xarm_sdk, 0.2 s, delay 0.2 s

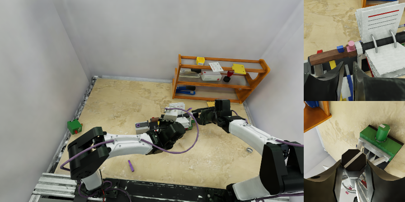R 397 -171 111, 63 27 -73, -71 -18 -68, 38. L 316 0 144, 94 -3 -34, -4 -100 -2, 15. Camera -83 53 819, 62 4 -79, 8 -100 2
right.set_servo_cartesian([396.6, -170.8, 110.6, -136.7, 4.4, -71.6])
right.set_gripper_position(366)
left.set_servo_cartesian([316.0, 0.3, 143.5, -176.8, -70.1, -5.2])
left.set_gripper_position(141)

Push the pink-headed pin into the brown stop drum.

right.set_servo_cartesian([394.7, -168.8, 110.6, -136.6, 4.4, -71.3])
right.set_gripper_position(226)
left.set_servo_cartesian([318.8, -3.8, 155.0, -186.2, -72.1, 4.2])
left.set_gripper_position(137)
